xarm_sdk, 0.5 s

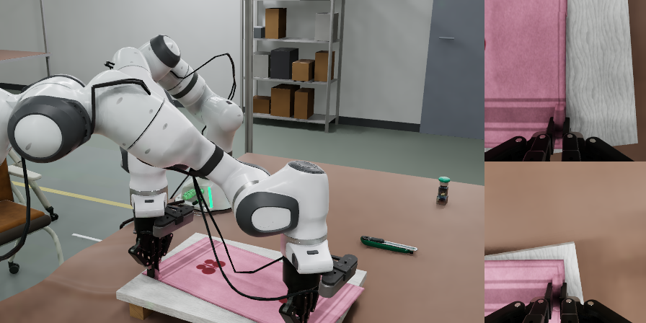R 579 -156 91, 0 0 -100, -15 -99 0, 12. L 170 -92 92, 0 0 -100, -15 -99 0, 12. Camera 899 -1049 757, -43 85 -31, 89 45 0
right.set_servo_cartesian([579.2, -156.3, 90.8, -179.8, -0.1, -8.7])
right.set_gripper_position(114)
left.set_servo_cartesian([169.7, -92.4, 91.6, -179.9, 0.3, -8.7])
left.set_gripper_position(113)

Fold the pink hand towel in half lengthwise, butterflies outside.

right.set_servo_cartesian([580.5, -170.8, 176.1, -184.1, -4.3, -5.5])
right.set_gripper_position(0)
left.set_servo_cartesian([169.1, -120.7, 175.4, -184.4, -0.1, -6.3])
left.set_gripper_position(4)
